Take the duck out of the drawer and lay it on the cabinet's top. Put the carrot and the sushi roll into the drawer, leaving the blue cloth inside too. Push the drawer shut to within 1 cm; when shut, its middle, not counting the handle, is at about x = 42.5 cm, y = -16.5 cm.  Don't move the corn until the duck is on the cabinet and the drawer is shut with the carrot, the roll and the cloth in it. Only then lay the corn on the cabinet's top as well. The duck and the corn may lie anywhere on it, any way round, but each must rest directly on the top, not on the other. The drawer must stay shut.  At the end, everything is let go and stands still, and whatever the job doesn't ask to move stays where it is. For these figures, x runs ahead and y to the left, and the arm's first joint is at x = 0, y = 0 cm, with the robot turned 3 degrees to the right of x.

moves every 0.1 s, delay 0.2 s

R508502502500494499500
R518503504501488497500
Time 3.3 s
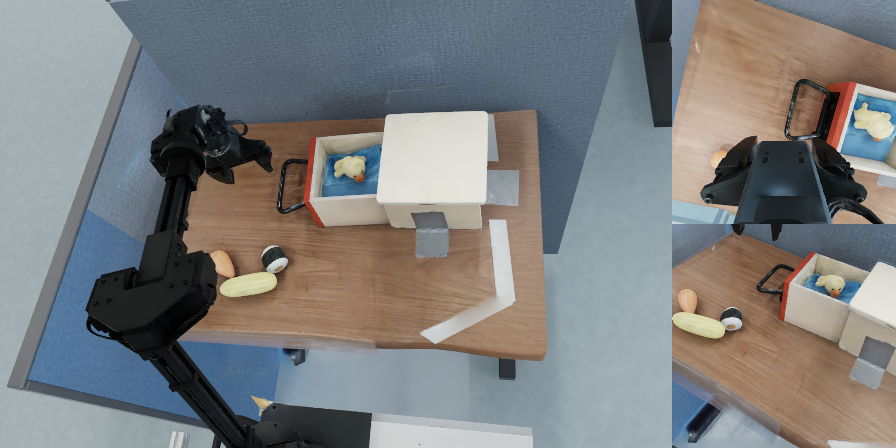C560 R426659357502598518401504484056

R534503507501476493500
R550503510501466491500
R560505511500463489500
R565507511500462488500
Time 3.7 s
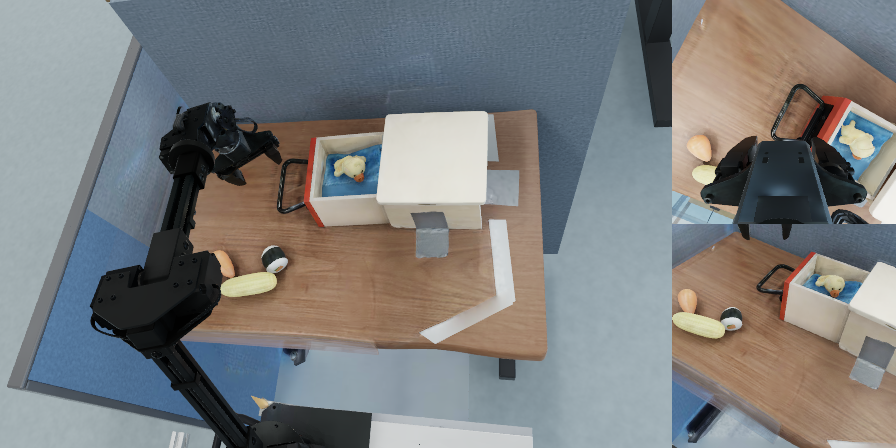C560 R433659359503598519416513447056

R559508508500469490500
R552511506500475491500
R537511503499484494500
R524511501499493497500
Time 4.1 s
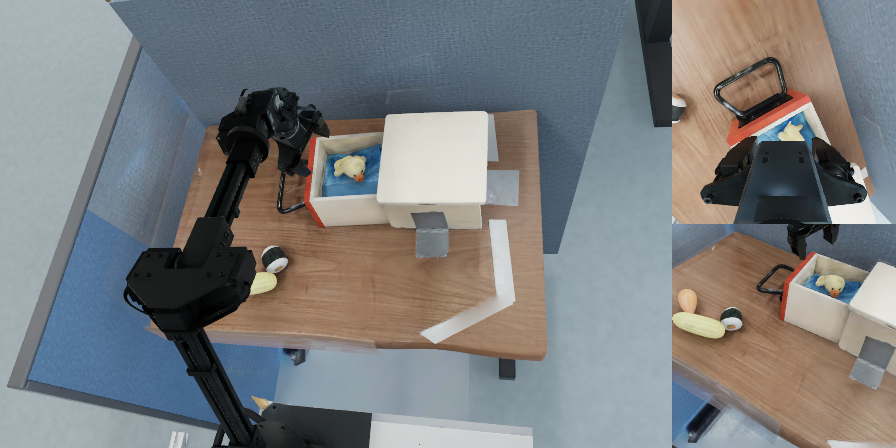C560 R452662363507597522458523412056

R513507500500497498500
R507502498
R505500498
R505499499
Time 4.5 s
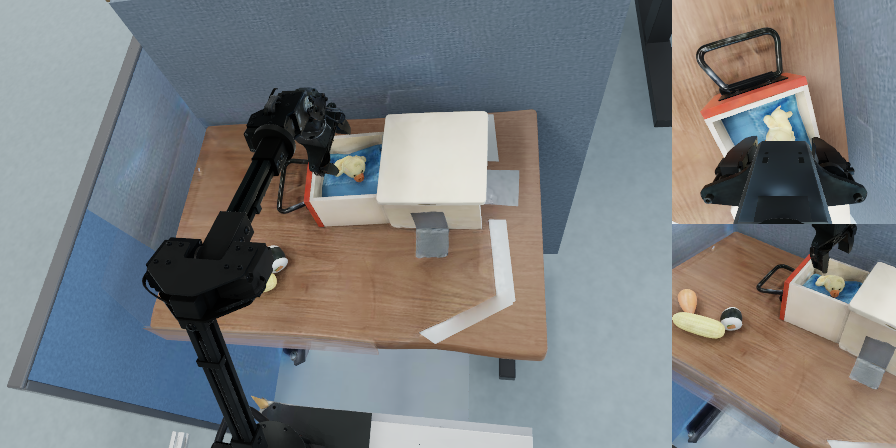C560 R456664364508597521465523409056

R505500499
R505500499
R505499499
R505500499
R505500499
R505499499
R505499499
R505500499
R505500499
R505500499
R503500498
R502501499
hold
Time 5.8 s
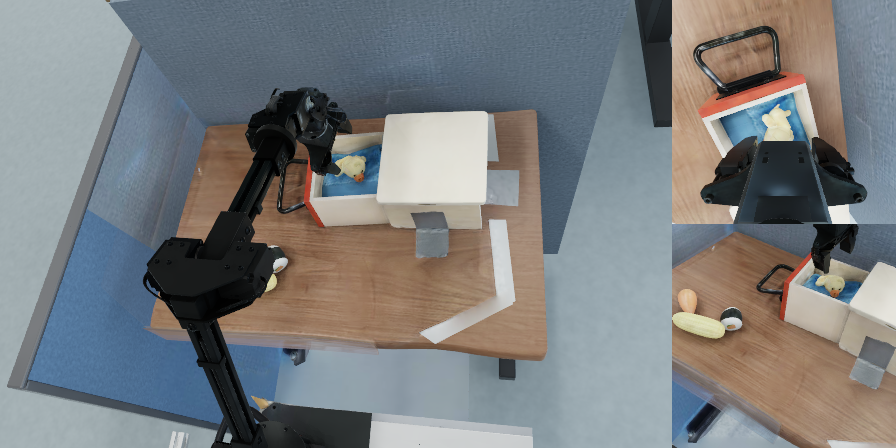C560 R457664364508597522465523409056

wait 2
R502508499499500500500
R503517498
R504520498
R504523497
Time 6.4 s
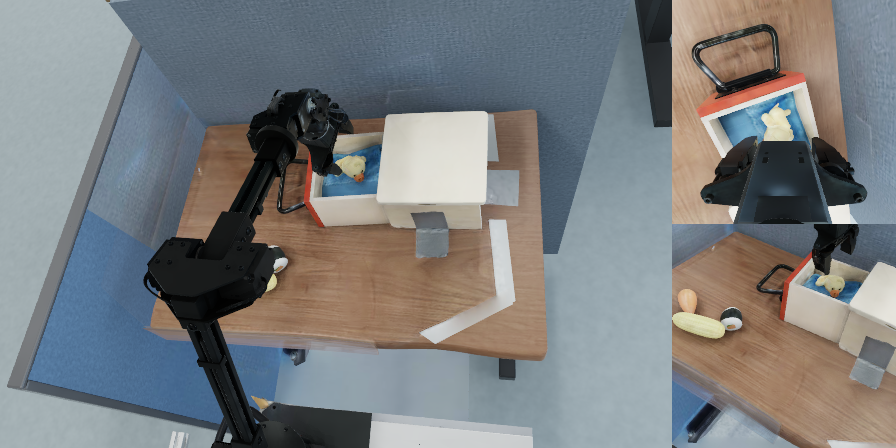C560 R457666364508597523465525410056

R503523498
R502522498
R500516498494500502500
R498510498489500504500
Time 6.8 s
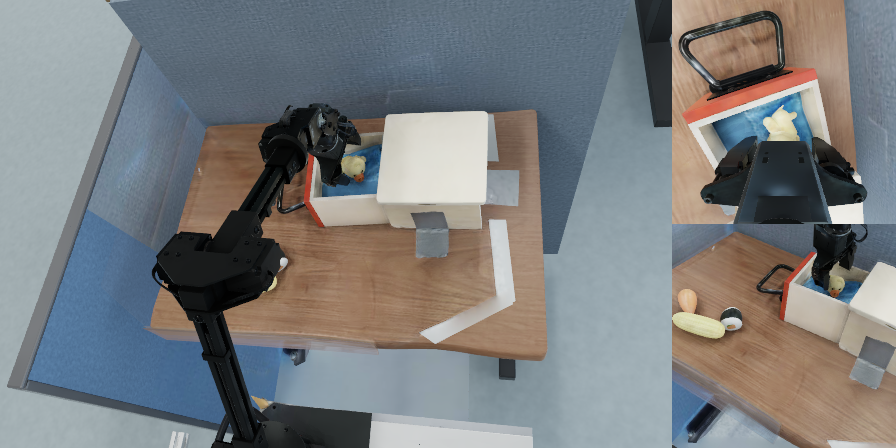C560 R458674364509597523465524410056

R498507498487500505500
R498506497488500506500
R499506497489501505500
R499505498490501504500
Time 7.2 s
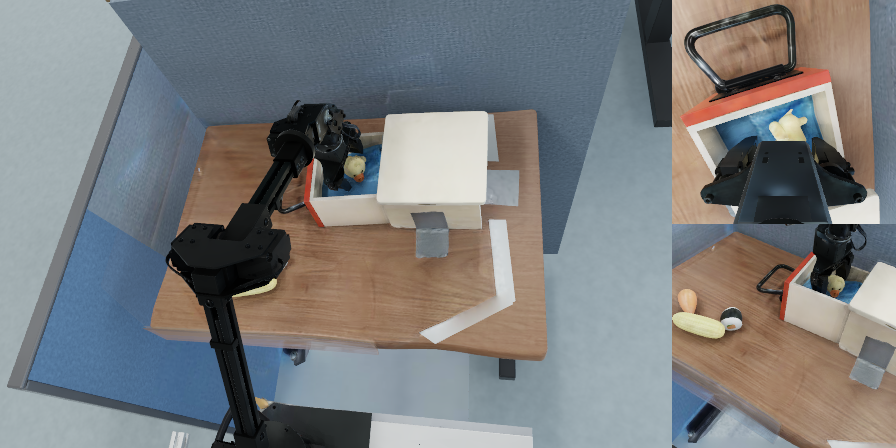C560 R458677362503600508465508407056

R498503499494500502460
R497501500498500501460
R497500500499500500460
R497500500499500500463
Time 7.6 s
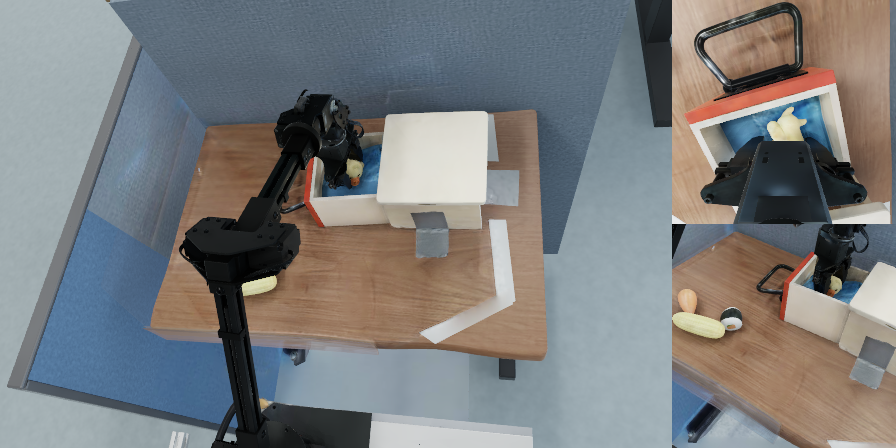C560 R458678362501600500464500407038

R498500500499500500464
R498500500499500500464
R498500499
R498500499
R498500500
R498501500
R498500499
R498500499
R498500500
R498500500
R498500499
R498500499
R498500500
R498500500
R498500499
R498500499
R498500500
R498500500
R498500499
R498500499
R498501500
R498500500
R498500499
R499489499500500501490
R500479499500501501490
R509465500500507500490
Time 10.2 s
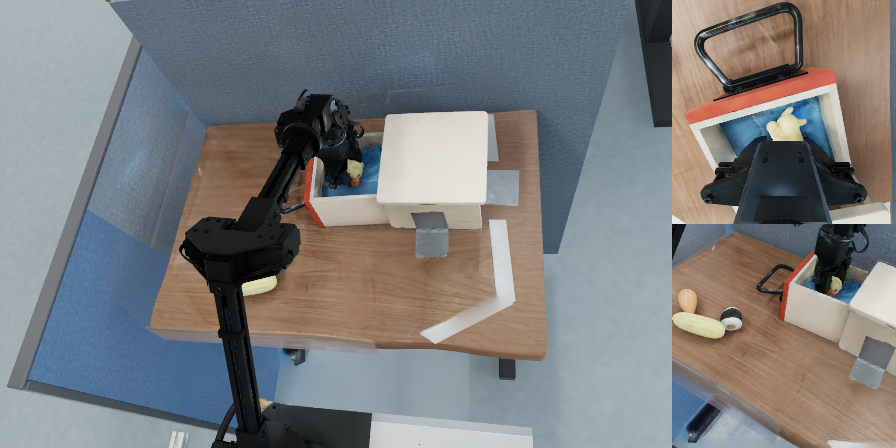C560 R458678361500600499464499407037

R518451501502511500490
R536461499502521500490
R551475497500530500490
R554491496499531500490
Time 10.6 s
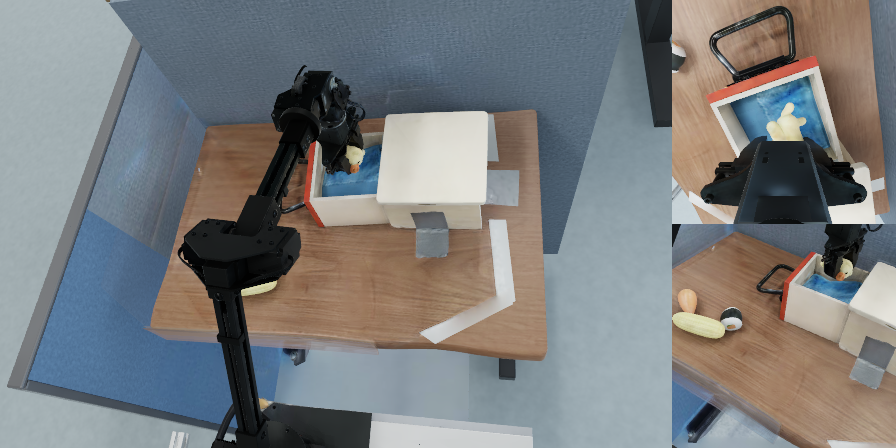C560 R464663362500600499452499412037

R552504495499529501490
R532515495499517501490
R516519496499508501490
R504509500500503501520
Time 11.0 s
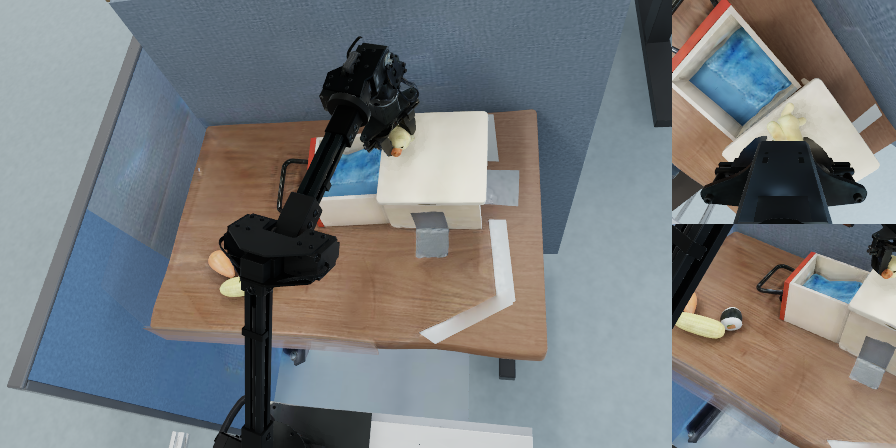C560 R483661360500600499424500435036

R497501503500499501520
R496499503500499501516
R496500502
R496500502
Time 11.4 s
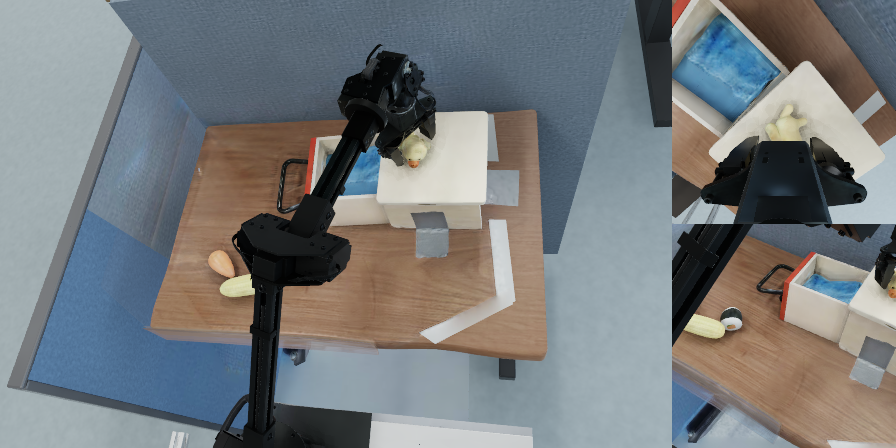C560 R484663360500600499423500437055

R496501502
R497501501
R497501501
R496500502
R496500502
R496500501
R496501501
R496501501
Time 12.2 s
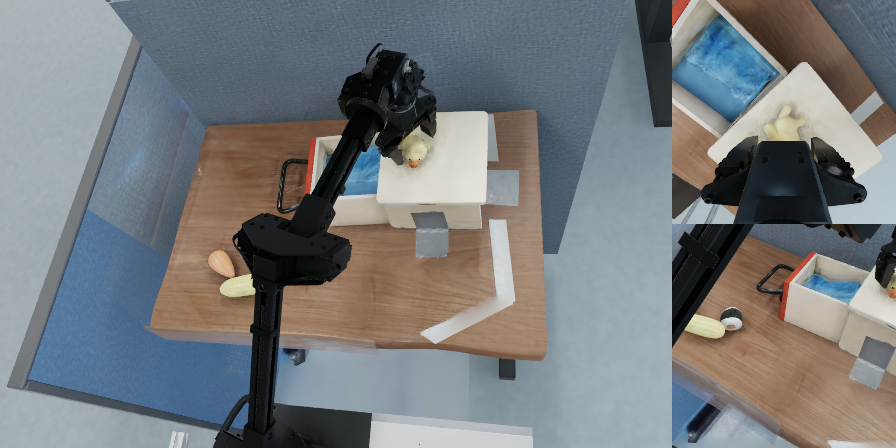C560 R484663361501600499423500437055

R496501501
R496501501
R496500502
R496500502
R496501501
R496501501
R497500501
R496500501
R496501501
R496500501
R496500501
R496501501
R496500501
R496501501
R494489502
R492478502
R482470498
R472467493
R451479488
R435492487
